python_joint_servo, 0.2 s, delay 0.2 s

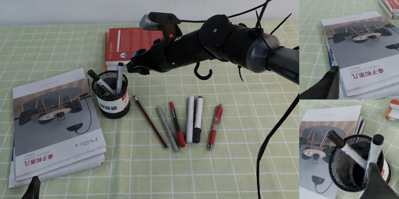R joints 31 119 -99 50 34 -34, 447 78 147, 35 69 -63, 57 -69 -44, 37. L joints 3 -1 0 -6 23 4, 170 300 131, 96 3 -29, 3 -100 0, 100. Camera 21 32 558, 62 3 -78, 2 -100 -3
right.servo_j([0.532, 2.084, -1.730, 0.880, 0.600, -0.594])
right.gripper.move(0.037)
left.servo_j([0.055, -0.011, -0.001, -0.106, 0.404, 0.062])
left.gripper.move(0.100)

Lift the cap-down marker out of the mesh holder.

right.servo_j([0.535, 2.151, -1.831, 0.892, 0.647, -0.594])
right.gripper.move(0.036)
